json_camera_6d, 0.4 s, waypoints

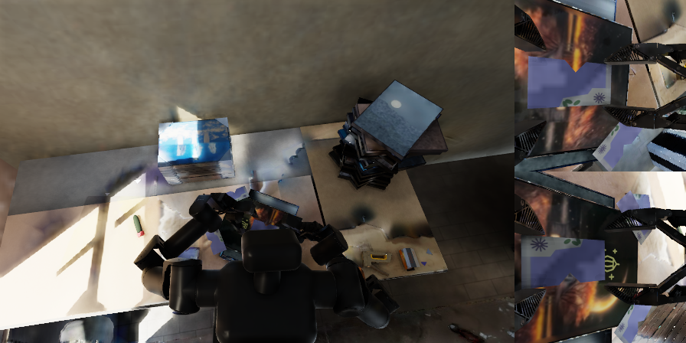R 82 274 1372, -62 17 76, 32 -84 44, 63. L -18 247 1381, 54 54 65, -30 84 -45, 80. Camera 1538, 1 -46 -89
{"right": {"position": [0.082, 0.274, 1.372], "rotation": [-0.716, -0.515, -0.471, 0.316, -0.841, 0.440], "gripper": 0.063}, "left": {"position": [-0.018, 0.247, 1.381], "rotation": [0.787, -0.052, -0.615, -0.299, 0.840, -0.453], "gripper": 0.080}}

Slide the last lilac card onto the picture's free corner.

{"right": {"position": [0.083, 0.274, 1.372], "rotation": [-0.716, -0.515, -0.471, 0.315, -0.841, 0.441], "gripper": 0.058}, "left": {"position": [-0.062, 0.209, 1.348], "rotation": [0.793, -0.044, -0.608, -0.297, 0.844, -0.447], "gripper": 0.094}}
